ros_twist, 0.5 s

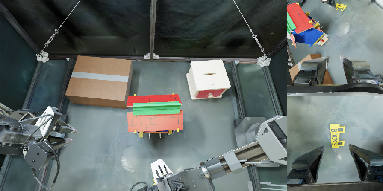R -168 -66 48, 0 -1 -100, 89 46 0, 57. L -45 247 240, 8 -56 -82, -75 51 -42, 22. Camera -154 8 792, 42 3 -91, 3 -100 -1

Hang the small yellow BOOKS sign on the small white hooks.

right_twist: {linear: {x: 0.000, y: -0.001, z: 0.000}, angular: {x: 0.00, y: 0.00, z: -0.01}}
right_gripper: {position: 0.057}
left_twist: {linear: {x: 0.000, y: 0.000, z: 0.000}, angular: {x: 0.00, y: 0.00, z: 0.00}}
left_gripper: {position: 0.023}
